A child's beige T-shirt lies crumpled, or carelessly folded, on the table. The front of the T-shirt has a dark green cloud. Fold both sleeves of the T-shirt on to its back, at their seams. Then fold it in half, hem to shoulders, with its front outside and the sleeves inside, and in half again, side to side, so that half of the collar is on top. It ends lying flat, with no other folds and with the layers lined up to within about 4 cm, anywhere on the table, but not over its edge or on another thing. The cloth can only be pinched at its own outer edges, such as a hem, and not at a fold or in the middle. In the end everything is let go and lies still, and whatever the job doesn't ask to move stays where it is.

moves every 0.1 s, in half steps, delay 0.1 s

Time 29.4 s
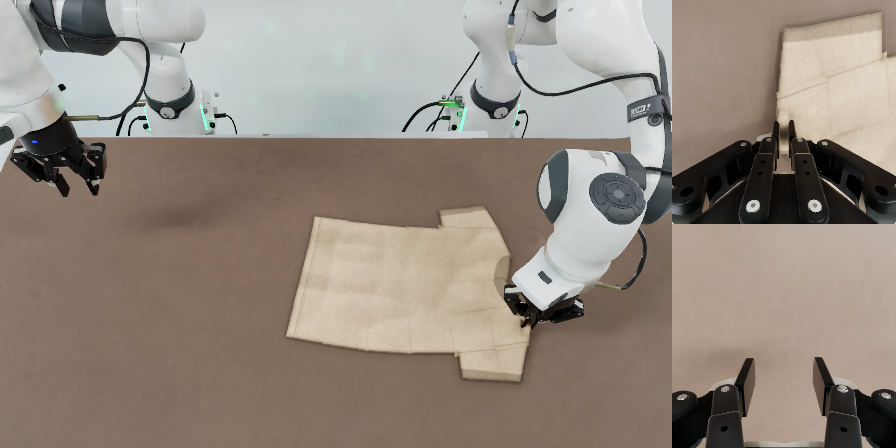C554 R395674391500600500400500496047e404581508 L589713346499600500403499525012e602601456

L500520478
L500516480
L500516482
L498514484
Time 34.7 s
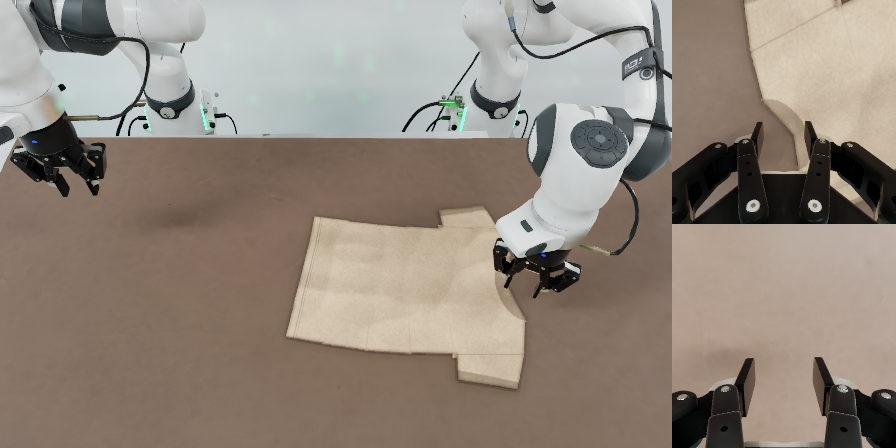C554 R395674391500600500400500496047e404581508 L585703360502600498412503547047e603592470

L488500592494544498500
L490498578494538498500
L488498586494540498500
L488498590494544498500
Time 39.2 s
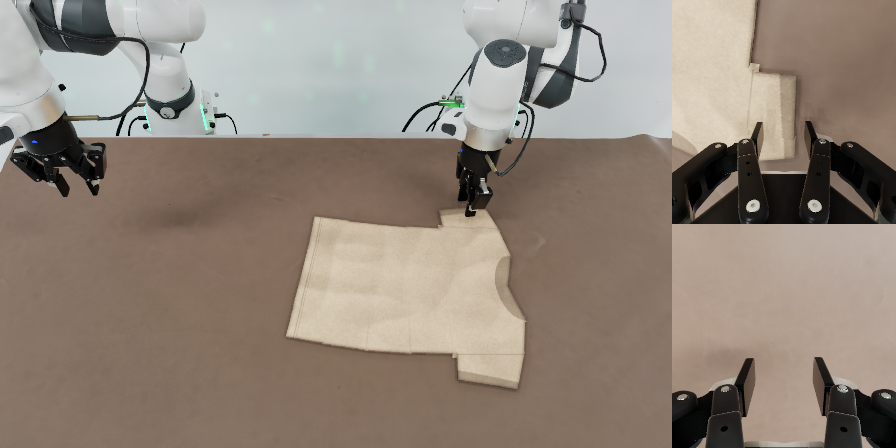C554 R395674391500600500400500496047e404581508 L575718416501599485489515598047e607582512

L502500504
L502500502
L502500502
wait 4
L502504500
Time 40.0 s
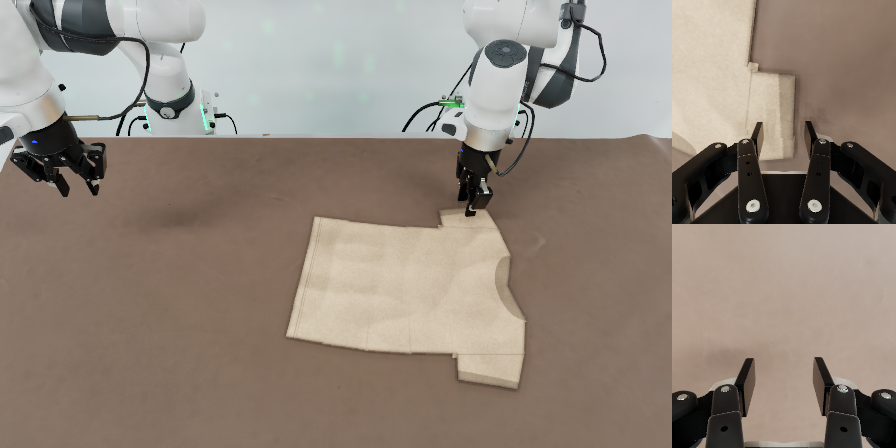C554 R395674391500600500400500496047e404581508 L575718417501599486489514598047e606582512

L502510500
L500516500
L500522500
L500526500
L498526498
L498528496
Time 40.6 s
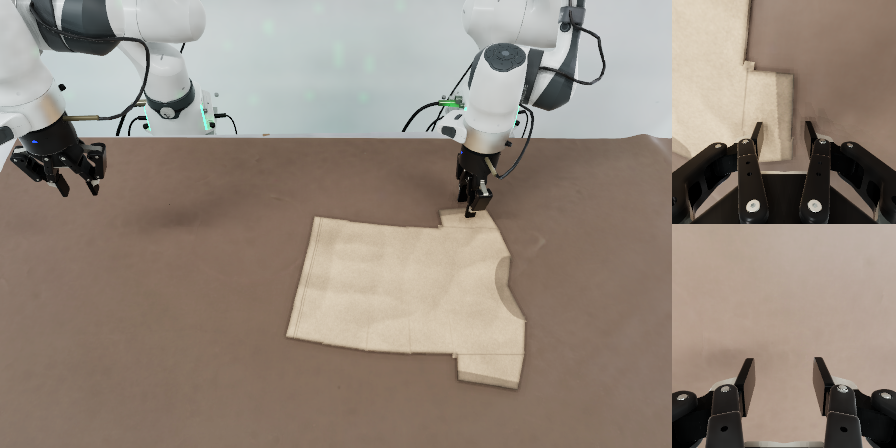C554 R395674391500600500400500496047e404581508 L575720417501599487489513598047e606582510

L498528498
L500528498
L500500500500500500500
hold
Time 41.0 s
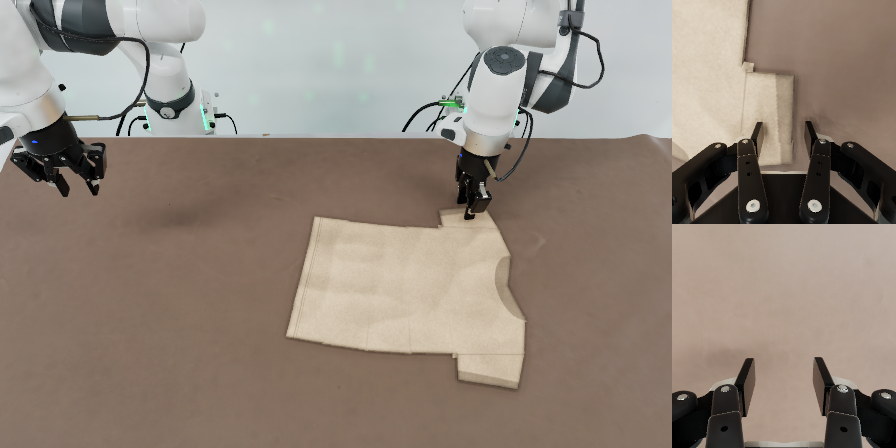C554 R395674391500600500400500496047e404581508 L575721417501599487489513599047e605582509

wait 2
L498492496
L498482494
L498482494
L498486496
L500488500500500500460
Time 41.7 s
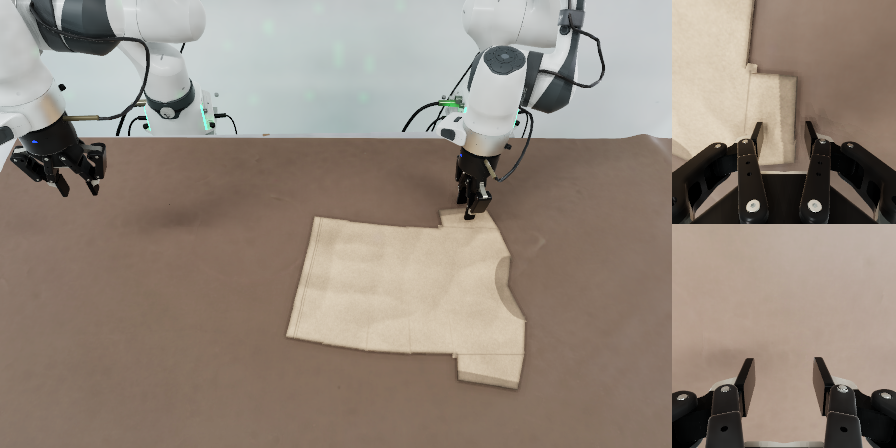C554 R395674391500600500400500496047e404581508 L575720416501599487489513599047e605582509

L502492502500500500460
L502492504500500500460
L502492502500500500468
L500492502498500500483
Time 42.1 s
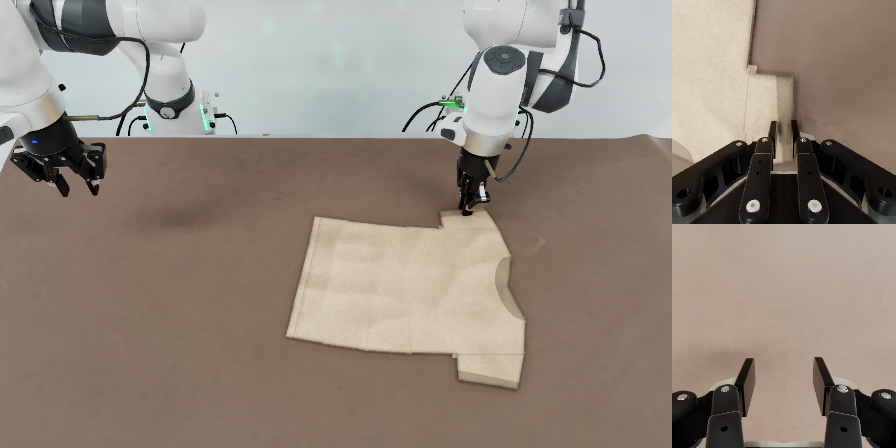C554 R395674391500600500400500496047e404581508 L575720416501599487489513599015e605582509

L500492502498500500489
L502492502498500500489
L502494504500500500489
L502496504
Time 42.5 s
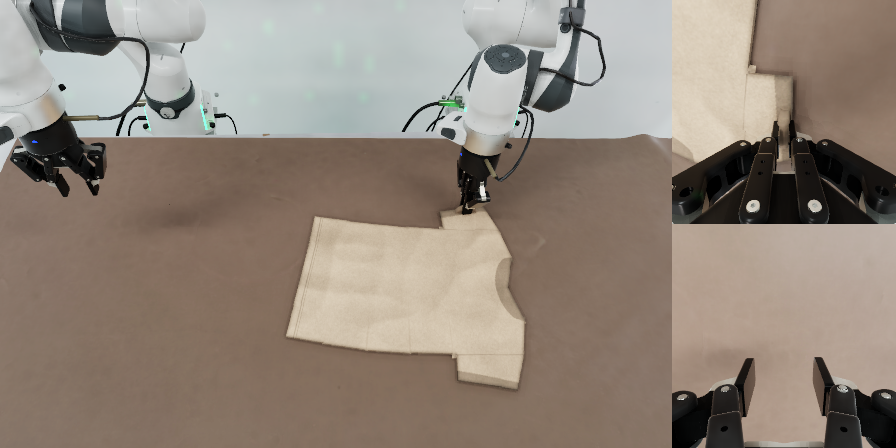C554 R395674391500600500400500496047e404581508 L574719416501599487489513599012e606582509

hold
hold
L500504504
L500504504
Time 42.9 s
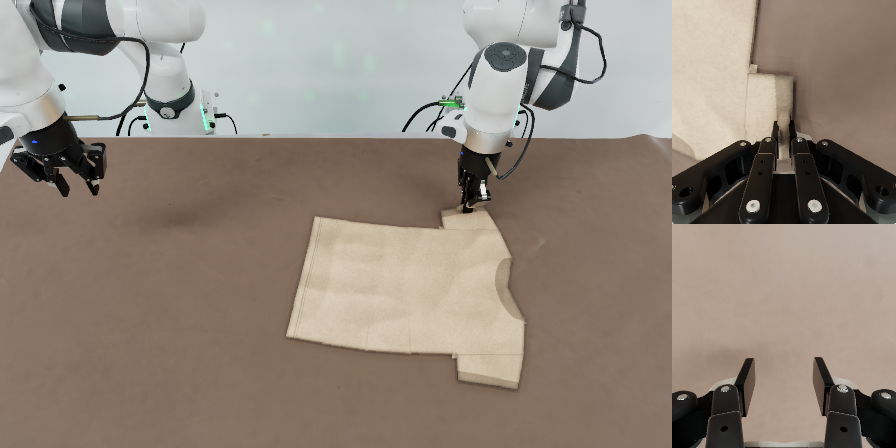C554 R395674391500600500400500496047e404581508 L575719416501599487489513599012e606582510

L500504504
hold
hold
hold
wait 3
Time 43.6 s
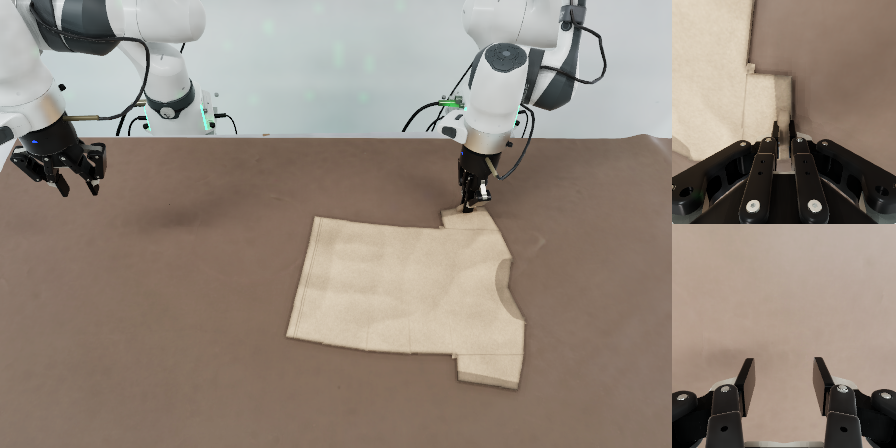C554 R395674391500600500400500496047e404581508 L575719416501599487489513599012e606582510

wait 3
L500482492502500500490
L500464486504502502490
L500440474510504502490
L500420462514508500490
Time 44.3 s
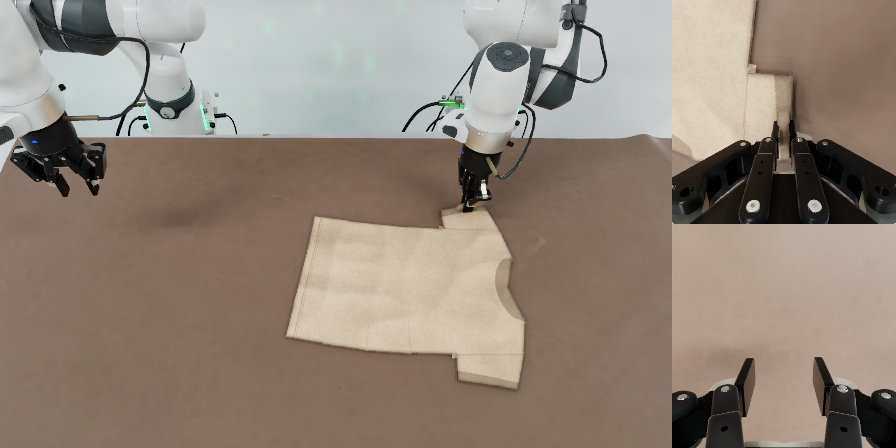C554 R395674391500600500400500496047e404581508 L575717416500599488489512599012e607582511

L498416452520512500490
L494422444522514500490
L494446442526516500490
L492470442530516500490
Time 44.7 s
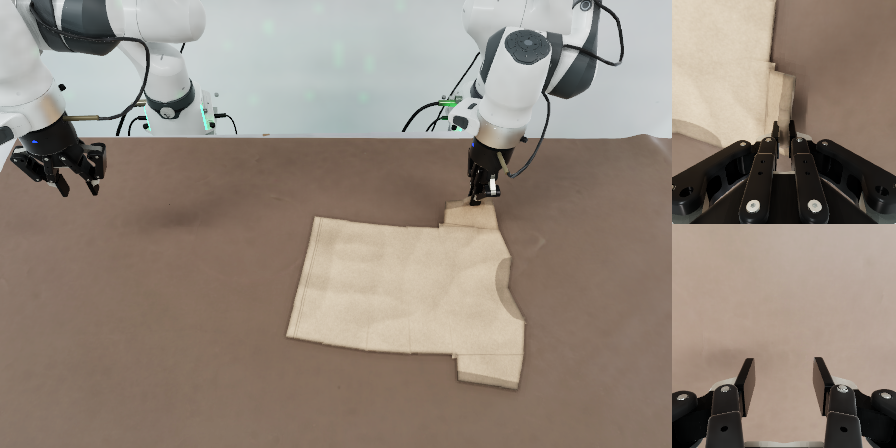C554 R395674391500600500400500496047e404581508 L575705411499600496495504600012e608582512

L492496438532516498490
L492514434534514496490
L492526432536514496490
L490530432536514496490
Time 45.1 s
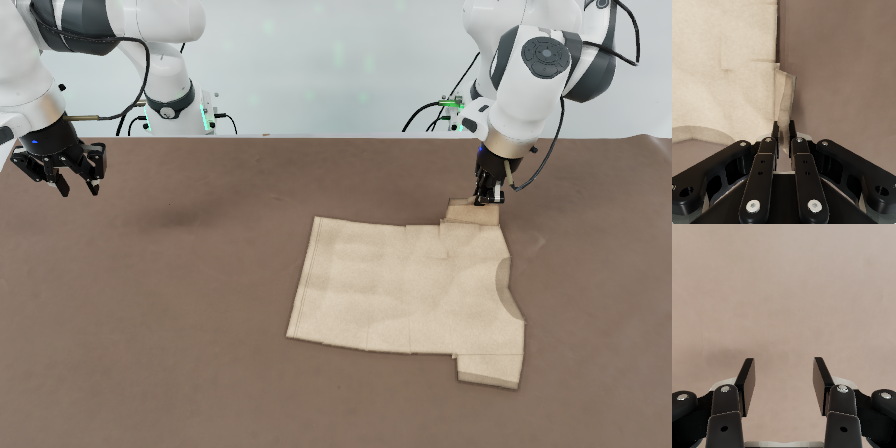C554 R395674391500600500400500496047e404581508 L575700405499600509504491600012e607582503

L492536430536514494490
L494542428534514494490
L496544432530512494490
L498546436526512494490
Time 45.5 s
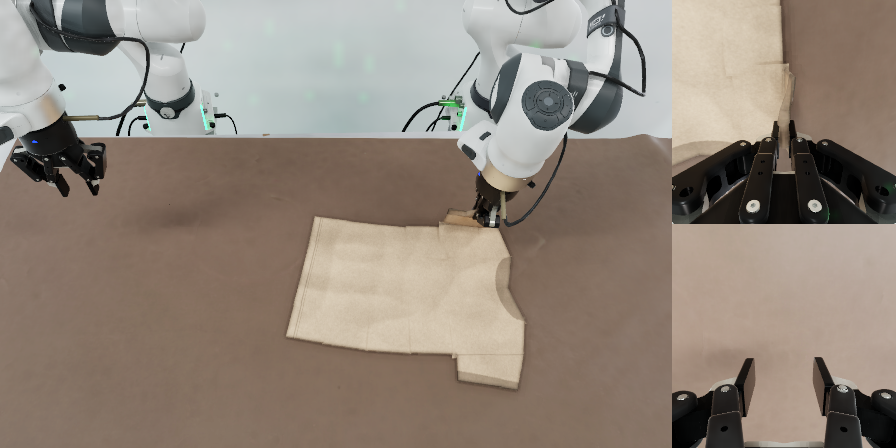C554 R395674391500600500400500496047e404581508 L574703399501597524511476596012e602585487

L500536450518506496490
L504526464512504496490
L506514476508500496535
L508508484506500496535
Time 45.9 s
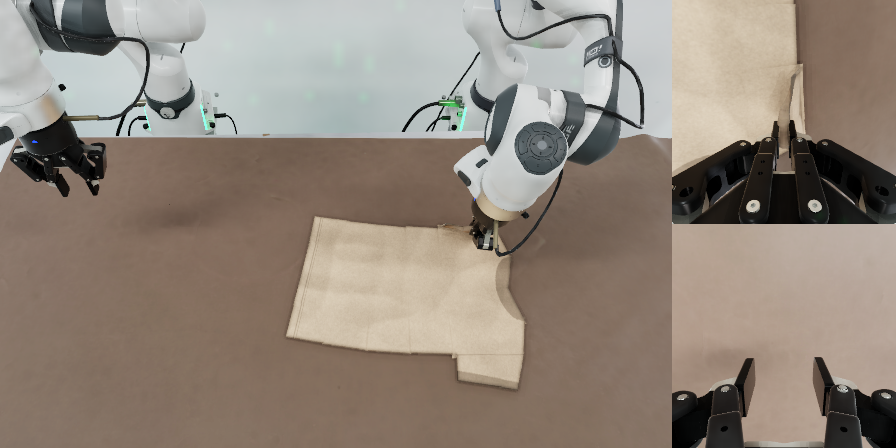C554 R395674391500600500400500496047e404581508 L572707393503595531515469594012e599589476

L510506486506500496535
L510508488504500498525
L510510488504500498514
L508512488
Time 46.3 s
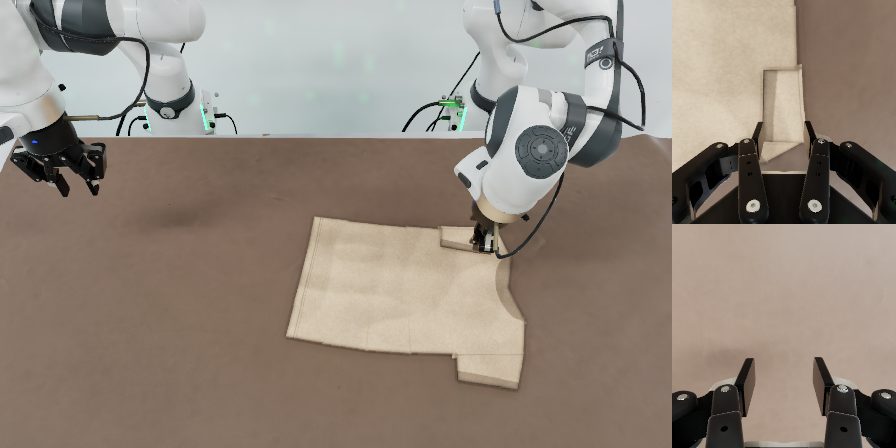C554 R395674391500600500400500496047e404581508 L573707393504595532515468593046e599590475

L506508492
L504504496
hold
L500496502
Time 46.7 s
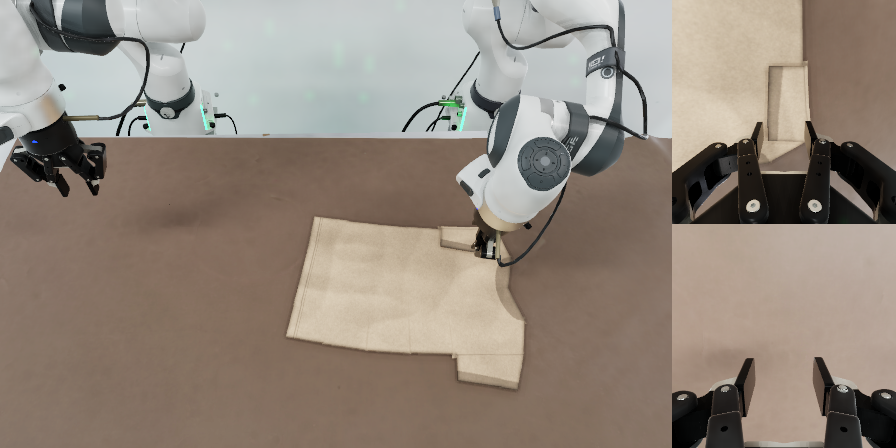C554 R395674391500600500400500496047e404581508 L573709391504594534514466593047e598591473

L500494502
L502496504
L504496504
L504476500
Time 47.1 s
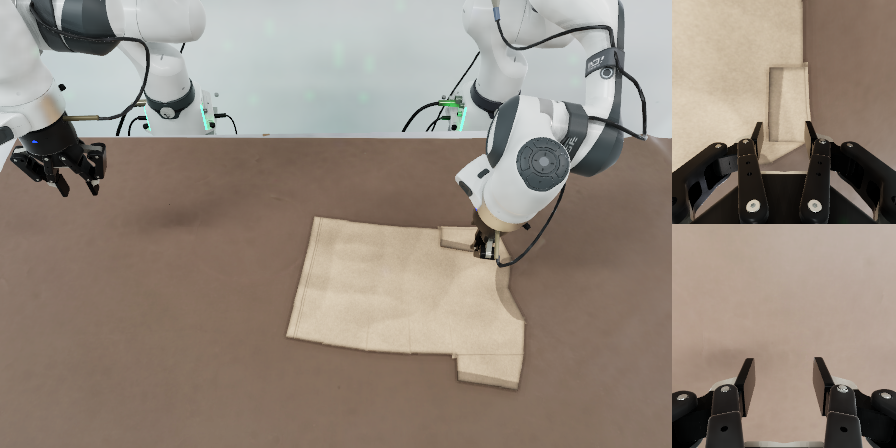C554 R395674391500600500400500496047e404581508 L573709391504594534515466593047e598591472

L504454498
L502450468490500500500
L500452440484500500500
L498464436482500502500
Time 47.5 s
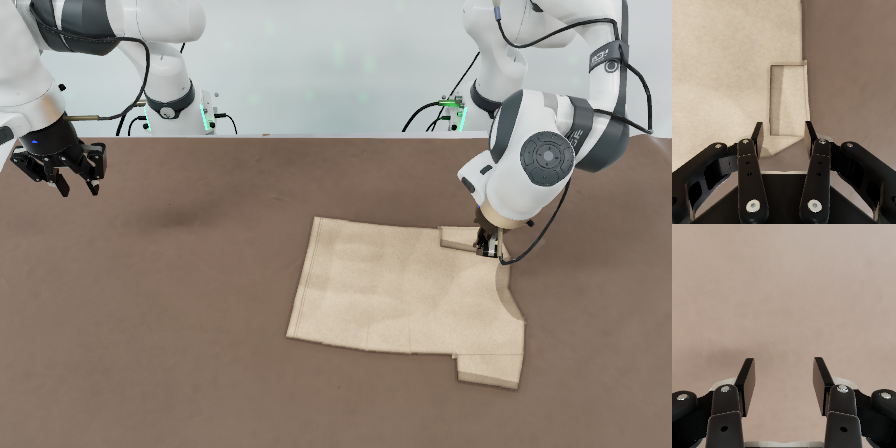C554 R395674391500600500400500496047e404581508 L573704389504595532515467593047e599591473

L496484424482500502500
L494504412480502502500
L494518398478502504500
L494524418484502502500
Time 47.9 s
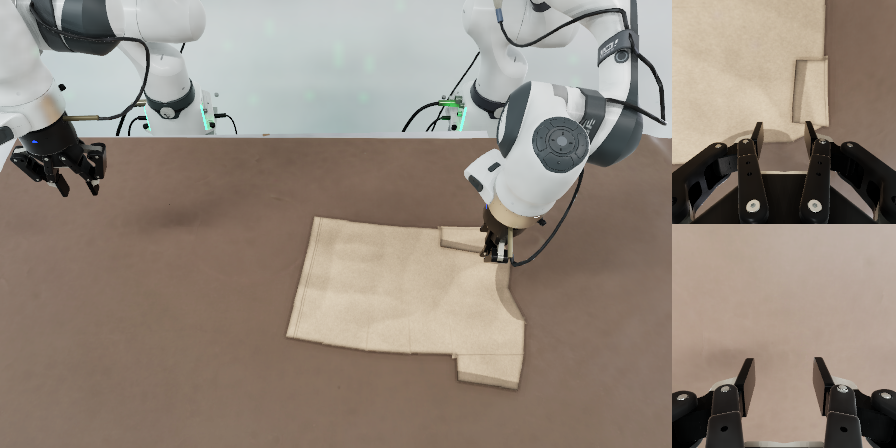C554 R395674391500600500400500496047e404581508 L573699379503597523515476596047e599591472

L494526414484502502500
L492526408482502502500
L490524394478502504500
L492518416482502502500
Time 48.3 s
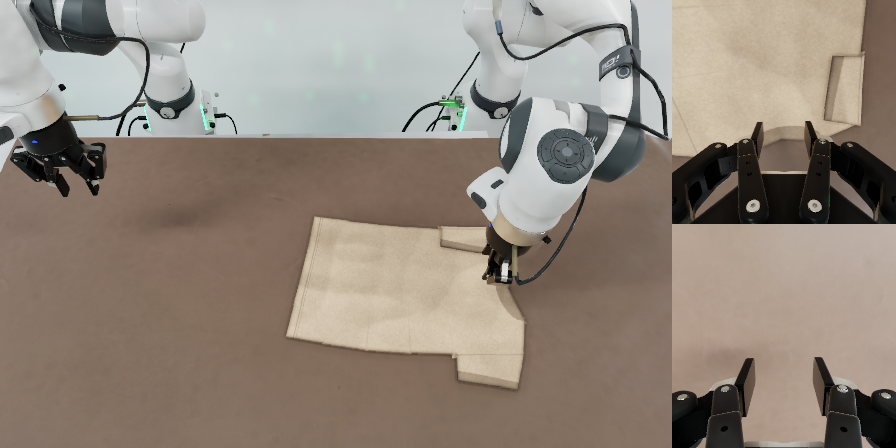C554 R395674391500600500400500496047e404581508 L573702368501599515516485597047e598594467

L494520414482502502500
L492520408480502502500
L492520394476502504500
L492518416482502502500
